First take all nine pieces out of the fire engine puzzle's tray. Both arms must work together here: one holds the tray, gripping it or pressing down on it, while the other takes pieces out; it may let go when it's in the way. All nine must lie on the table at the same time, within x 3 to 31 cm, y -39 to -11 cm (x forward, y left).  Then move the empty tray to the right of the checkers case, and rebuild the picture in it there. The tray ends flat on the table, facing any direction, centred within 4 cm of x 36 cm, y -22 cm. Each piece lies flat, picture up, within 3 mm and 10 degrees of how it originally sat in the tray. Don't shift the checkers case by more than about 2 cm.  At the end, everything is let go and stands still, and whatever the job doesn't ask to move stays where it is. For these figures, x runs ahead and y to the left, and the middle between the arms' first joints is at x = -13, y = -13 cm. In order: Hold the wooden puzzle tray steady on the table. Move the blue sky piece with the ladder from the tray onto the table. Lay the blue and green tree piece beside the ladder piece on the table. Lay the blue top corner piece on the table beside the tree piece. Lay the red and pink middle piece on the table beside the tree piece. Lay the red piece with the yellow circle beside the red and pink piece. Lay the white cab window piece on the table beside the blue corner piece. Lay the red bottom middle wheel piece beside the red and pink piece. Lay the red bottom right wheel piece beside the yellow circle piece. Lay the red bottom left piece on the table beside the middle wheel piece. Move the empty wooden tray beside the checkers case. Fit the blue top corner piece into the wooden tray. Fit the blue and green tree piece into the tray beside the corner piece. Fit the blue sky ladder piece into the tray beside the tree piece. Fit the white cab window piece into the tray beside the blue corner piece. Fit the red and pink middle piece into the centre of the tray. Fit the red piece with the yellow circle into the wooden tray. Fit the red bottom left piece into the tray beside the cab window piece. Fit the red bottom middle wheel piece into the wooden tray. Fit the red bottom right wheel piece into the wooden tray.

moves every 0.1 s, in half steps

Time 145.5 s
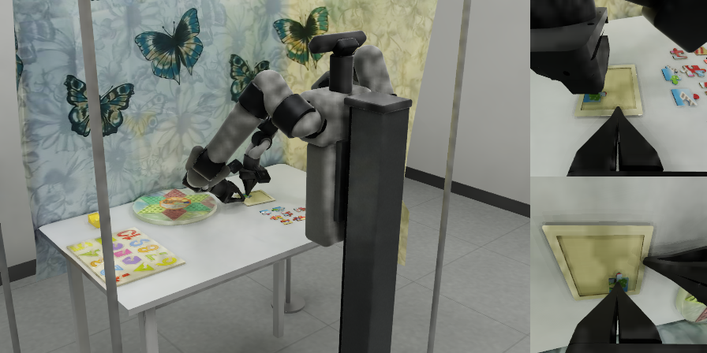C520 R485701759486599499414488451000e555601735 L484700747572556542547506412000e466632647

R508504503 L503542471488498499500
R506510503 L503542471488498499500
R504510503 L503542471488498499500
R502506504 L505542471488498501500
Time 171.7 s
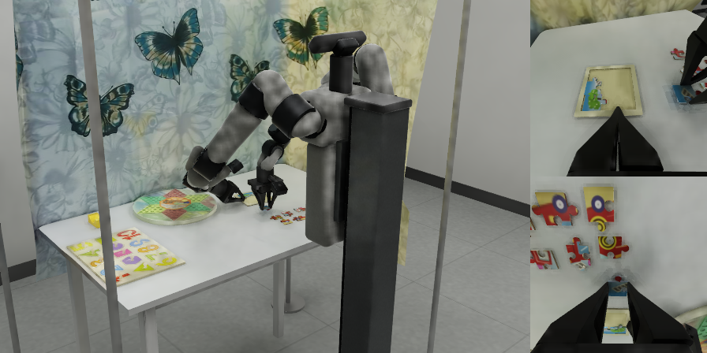C520 R502699726502600500413502451028e568591737 L484700747572556542547506412000e466632647

R486496580 L503542471488500499500
R488500568 L502542469488500499500
R487500558499500504500 L502542469488498501500
R484504562 L503542471488498501500
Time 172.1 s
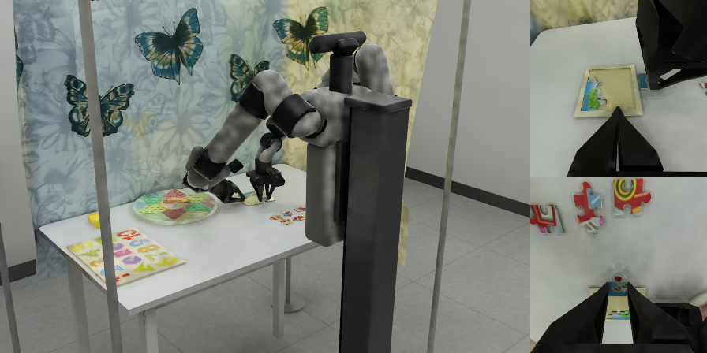C520 R500698741501600500412501452028e567591737 L484700747572555542547506412000e466632647

R485504562 L503542471488498501500
R485504556500498502500 L503542471488498501500
R484506550 L503542471488498499500
R484506550 L503542471488500499500
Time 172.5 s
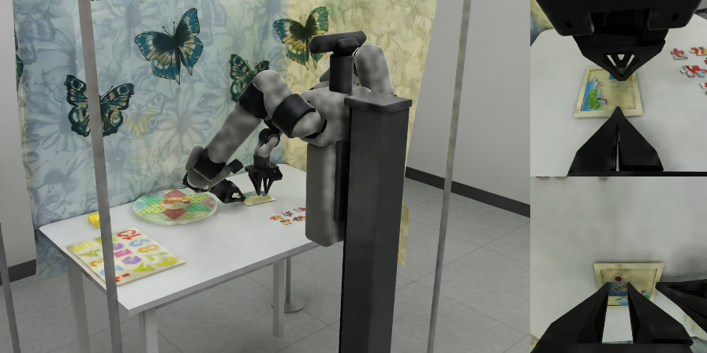C520 R498697754501600500412501452028e564594737 L484700747572555542547506412000e466632647

R490506529 L502542469488500501500
R488508520 L502542469488498501500
R486508520 L503542471488498501500
R489506524 L503542471488498501500
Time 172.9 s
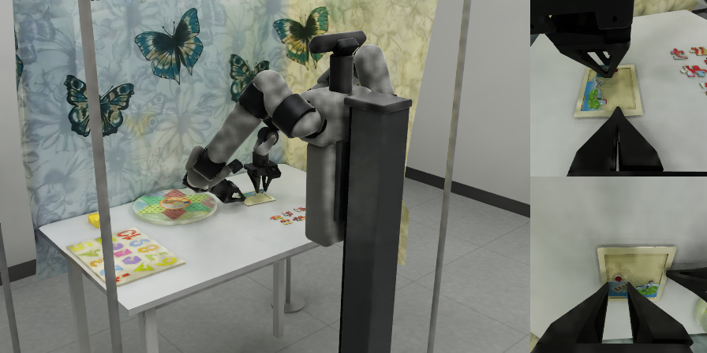C520 R497698760501600500412501452028e561596737 L484700747572555542547506412000e466632647

R492506517 L503542471488498499500
R491506511 L503542471488498499500
R491506509498498502500 L502542469488500501500
R491506507 L502542469488500499500
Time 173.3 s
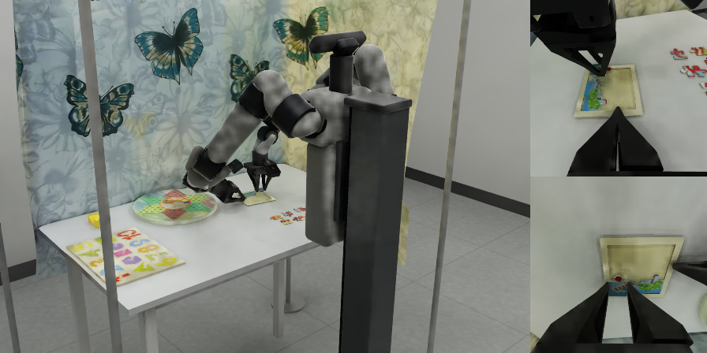C520 R497698763500600500413500451028e559597736 L484700747572555542547506412000e466632647

R493510507 L503542471488498499500
R493512505 L502542469488498501500
R492512503 L502542469488498501500
R494508499 L503542471488498499500
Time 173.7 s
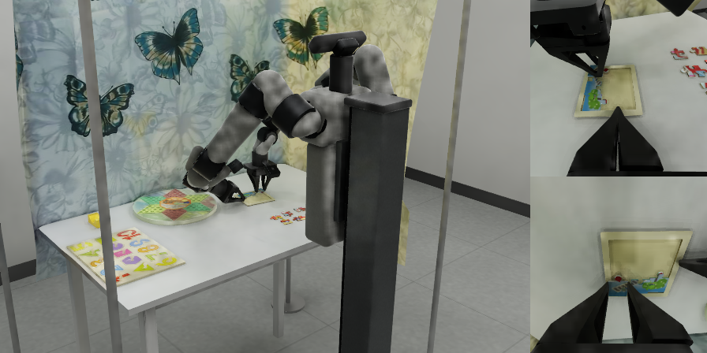C520 R497699764500600500413500451028e557599736 L484700747572556542547506412000e466632647

R494506497 L503542471488500499500
R494504497 L503542471488500499500
R494504497 L503542471488498501500
R496504499 L503542471488498501500
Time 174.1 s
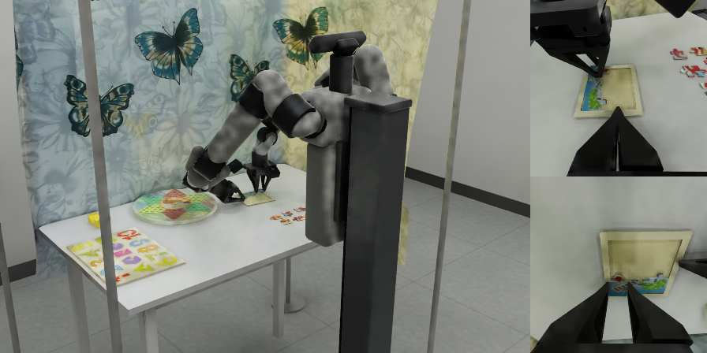C520 R496700764500600500413500451028e557599736 L484700747572555542547506412000e466632647

R496504499 L502542469488498501500
R496502499 L503542471488498501500
L503542471488498499500
L503542471488500499500
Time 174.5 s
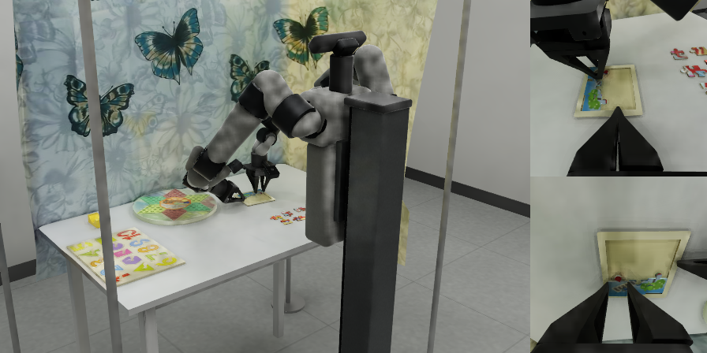C520 R496700764500600500413499451028e557599736 L484700747572556542547506412000e466632647

L503542471488500499500
L503542471488498501500
L502542469488498501500
L502542469488498501500
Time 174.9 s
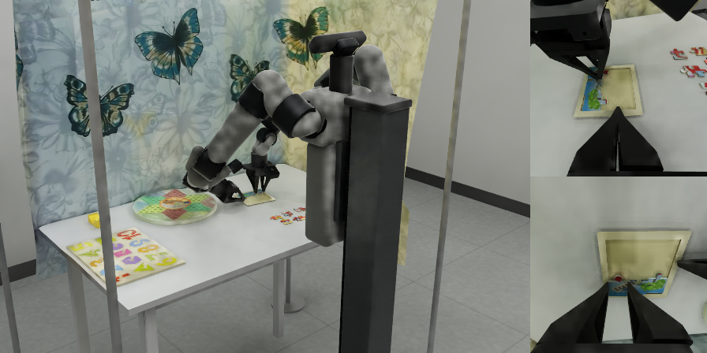C520 R496700764500600500413500451028e557599736 L484700747572555542547506412000e466632647

R500502500 L503542471488498501500
R500504502500498500500 L503542471488498499500
R500506502 L503542471488500499500
R500506500 L503542471488498499500
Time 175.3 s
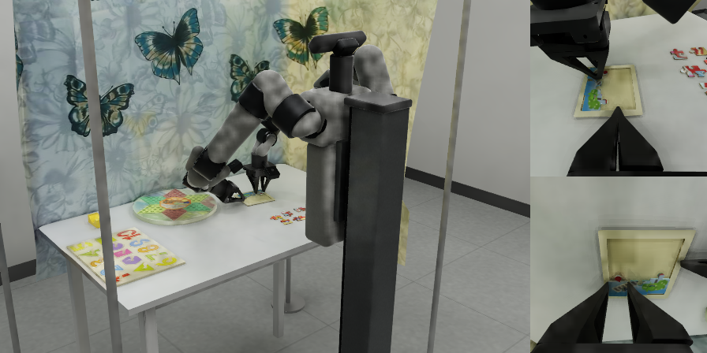C520 R496701764500600500413500451028e556600736 L484700747572555541547505412000e466632647

R500504498500498500514 L503542471488498501500
R500502498500500500508 L503542471490498501500
L502542469488498501500
L504542469488500501500
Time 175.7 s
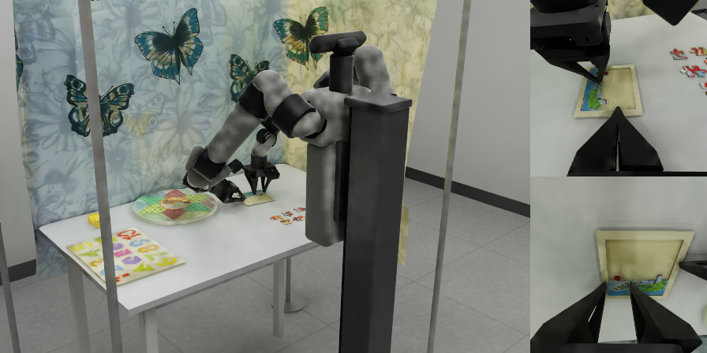C520 R496701764499600500414499450036e556600735 L484700747572555542547506412000e466632647

L502542469488500501500
L503542471488498499500
R502496500 L503542471488498499500
R502490502 L502542469488500501500
R502490504504500501464 L502542469488498501500
R502494502508500503464 L503542471488498499500
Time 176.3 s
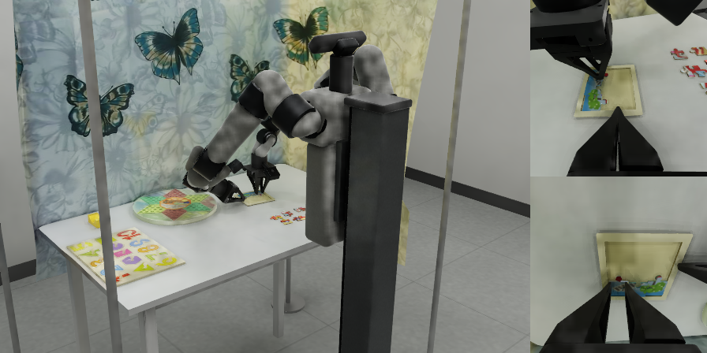C520 R496701764499600501414500450011e557600736 L484700747572556542547506412000e466632647

R501500508509500505480 L503542471488500499500
R496502513509500505500 L502542469488500499500
R497506510506500503500 L502542469488498501500
R502512504 L503542471488498501500
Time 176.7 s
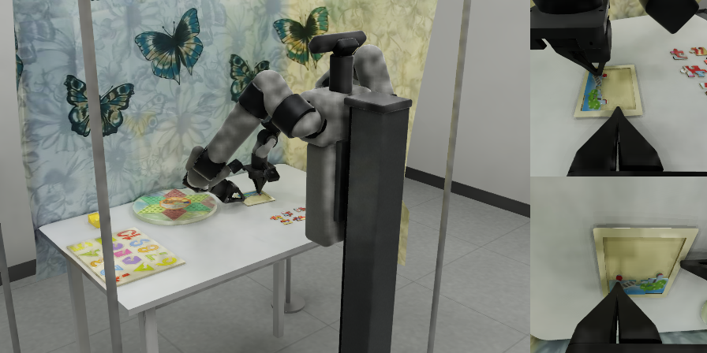C520 R495701765496600504413499450000e558599736 L484700747572555542547506412000e466632647

R498508502 L503542471488498501500
R494504501 L502542469488500499500
R490504497 L503542471488500499500
R485502496 L503542471488498501500
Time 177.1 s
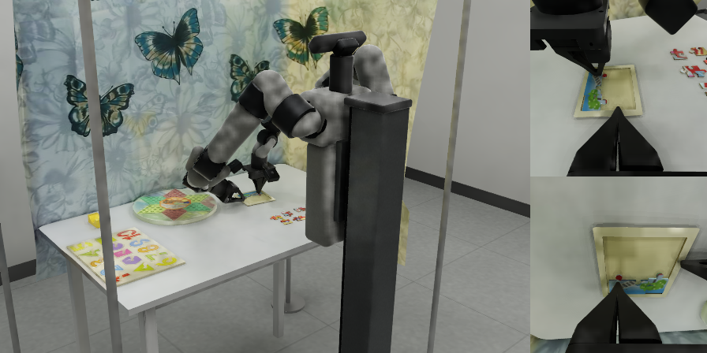C520 R495701765497600505414500449000e558599736 L484700747572555541547505412000e466632647

R486502498 L503542471490498501500
R486504502 L502542469488498501500
R487504506 L502542469488500501500
R487502506 L502542469488500499500
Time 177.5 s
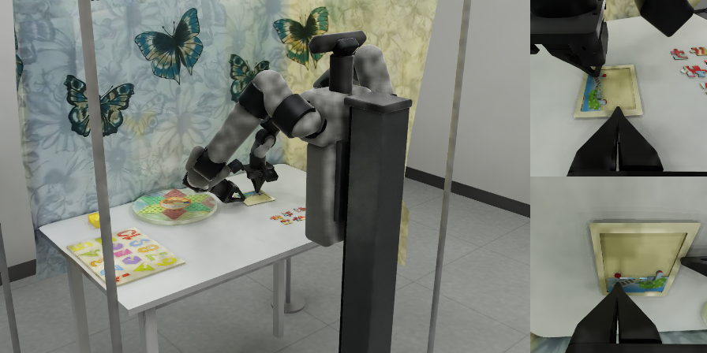C520 R494701765497600506414500450000e557600736 L484700747572555542547506412000e466632647

R499504506 L502542469488500499500
R505504507 L502542469488498501500
R511504509 L502542469488498501500
R513504510 L502542469488500501500
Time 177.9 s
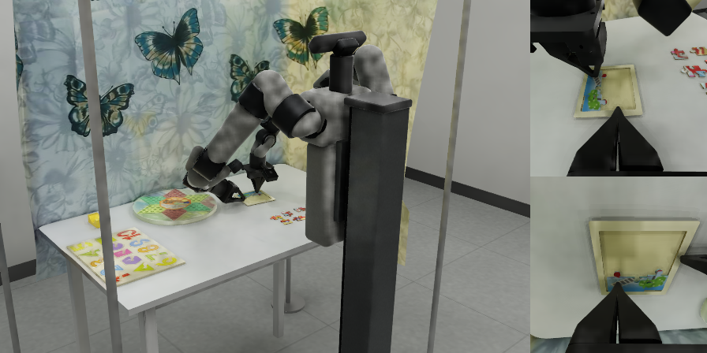C520 R493701766496600505414499449000e557600736 L484700747572556542547506412000e466632647

R514494512 L502542469488500499500
R516484512 L502542469488500499500
R509480507502502498540 L502542469488500499500
R498482500502502498540 L502542469488500501500
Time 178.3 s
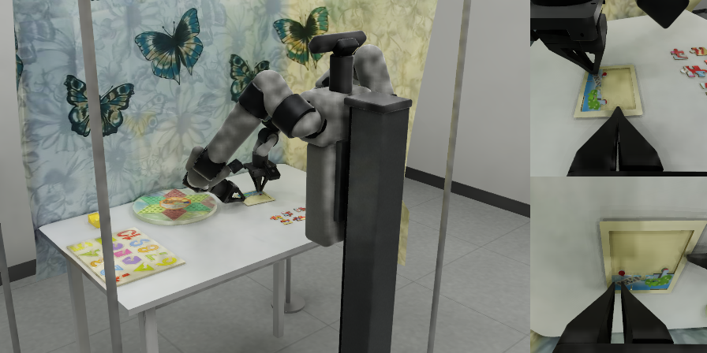C520 R495700767497600505413500450019e558599736 L484700747572555542547506412000e466632647

R491486495500500500532 L502542469488500501500
R496492499502500500512 L502542469488500501500
R498496500 L502542469488498501500
R498496500 L502542469488498501500
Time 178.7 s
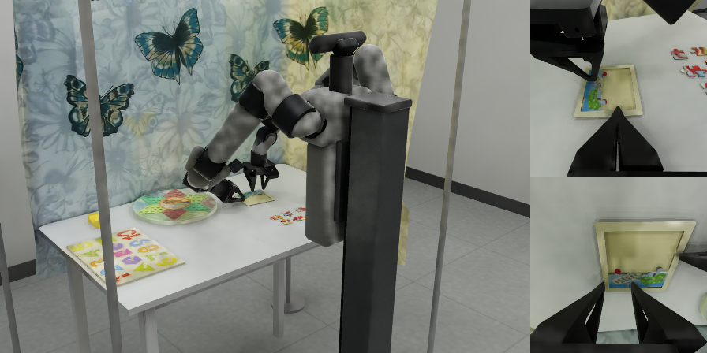C520 R494699766496600505413500450040e558598736 L484700747572556542547506412000e466632647

R500496502 L502542469488500499500
R500496502 L502542469488500499500
L502542469488500499500
L502542469488500501500
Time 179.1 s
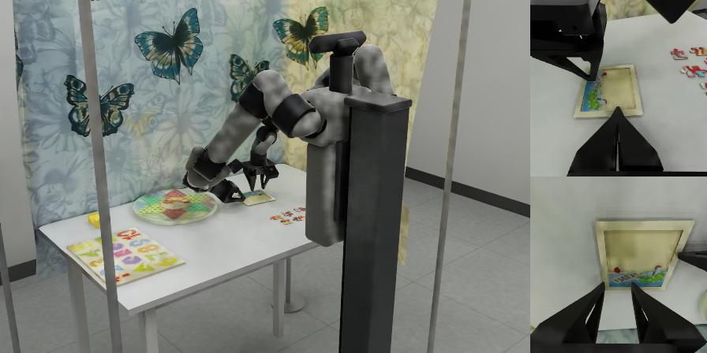C520 R494699766497600506413500450040e559597736 L484700747572555542547506412000e466632647

L502542469488500501500
L502542469488500501500
R516496486 L502542469488498501500
R531494472498500500500 L502542469488498501500
R545496460 L502542469488500499500
R554496461498502498500 L502542469488500499500
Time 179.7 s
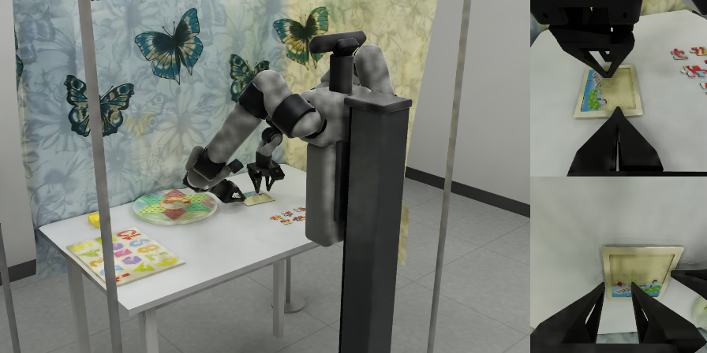C520 R500698759497600504414499449040e565594738 L484700747572556542547506412000e466632647

R555498457 L502542469488500499500
R551498459 L502542469488498501500
R551496455498502500500 L502542469488498501500
R551496453 L502542469488500501500
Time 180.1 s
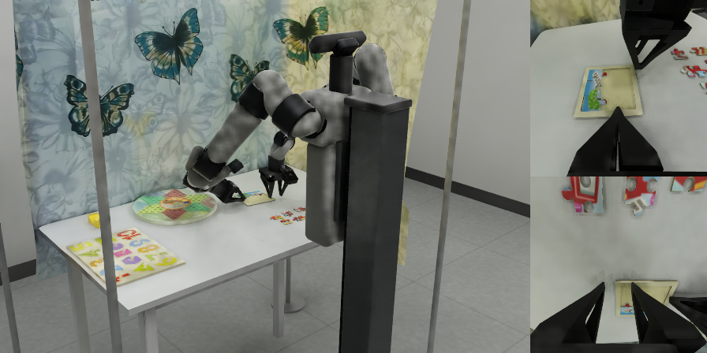C520 R510698749498600503414499450040e574589738 L484700747572556542547506412000e466632647

R549498456498504498500 L502542469488500499500
R549498454 L502542469488500499500
R547500456 L502542469488500499500
R529498476 L502542469488500501500
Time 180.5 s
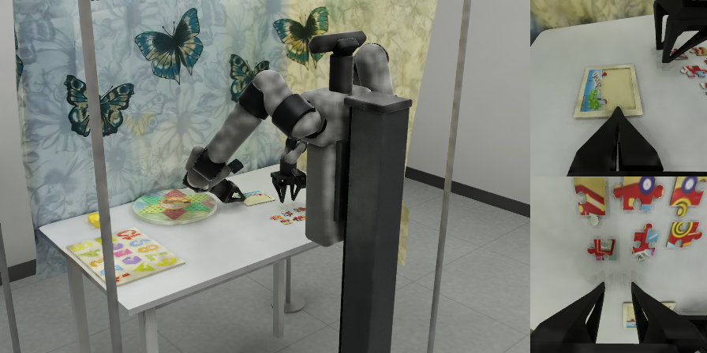C520 R520698739499600501413500451040e581585737 L484700747572556542547506412000e466632647

R524500483498500500500 L502542469488498501500
R522498481 L502542469488498501500
R527502475 L502542469488500499500
R520502479 L502542469488500499500
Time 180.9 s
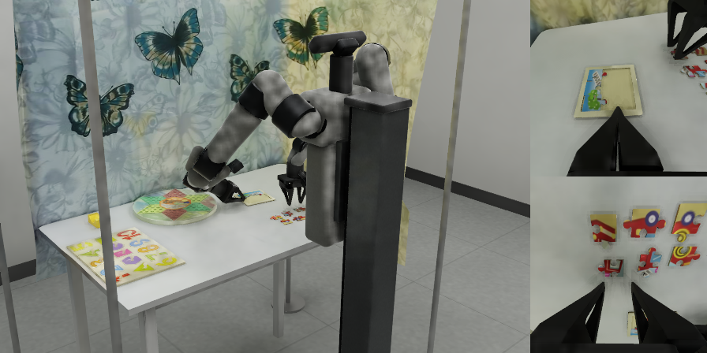C520 R526699733500600500412500452040e585583737 L484700747572556542547506412000e466632647

R512498486 L502542469488500499500
R509498491500500502500 L502542469488500501500
R505500495 L502542469488500501500
R504502498 L502542469488500501500
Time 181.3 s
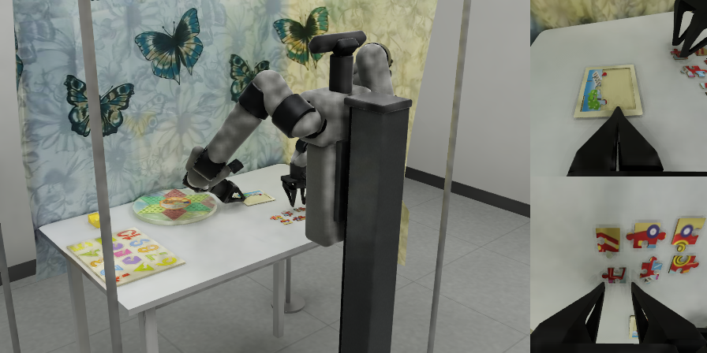C520 R528699731500600500412500452040e587583736 L484700747572556542547506412000e466632647

R503504494 L502542469488498501500
R505506491 L502542469488498501500
R505506493 L502542469488500499500
R505506493 L502542469488500499500
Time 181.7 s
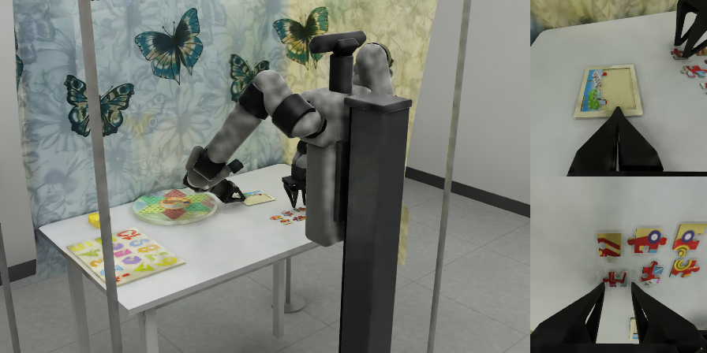C520 R530699730500600500412500452040e587583736 L484700747572556542547506412000e466632647

R505504493 L502542469488500499500
R501502496 L502542469488498501500
L502542469488498501500
L502542469488500501500
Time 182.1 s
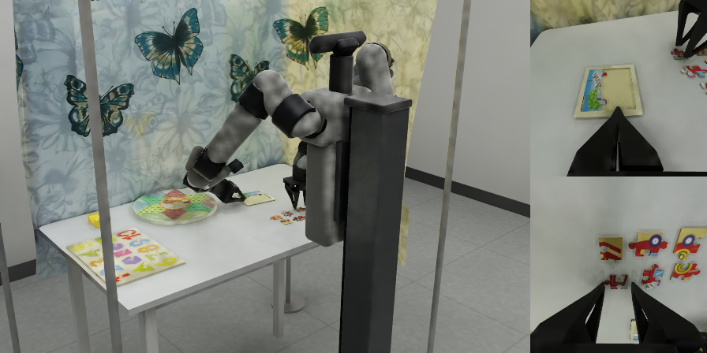C520 R530700730500600500412500452040e588582736 L484700747572556542547506412000e466632647

L502542469488500499500
L502542469488500499500
L502542469488500499500
L502542469488500499500
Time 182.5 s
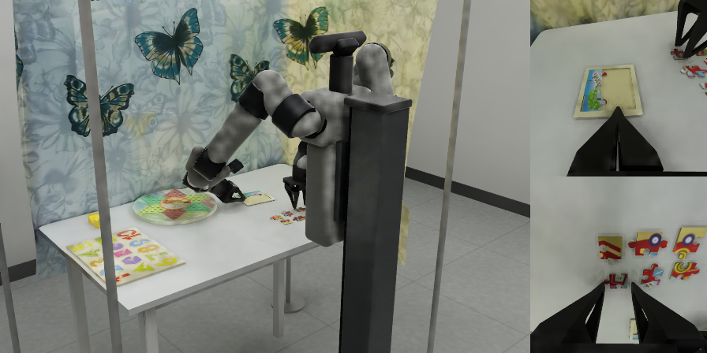C520 R530700730499600500412500452040e588583736 L484700747572556542547506412000e466632647

L502542469488500501500
R496508502500500498500 L502542469488498501500
R495516505501500496500 L502542469488498501500
R496518502 L502542469488498501500
R494512501 L502542469488500499500
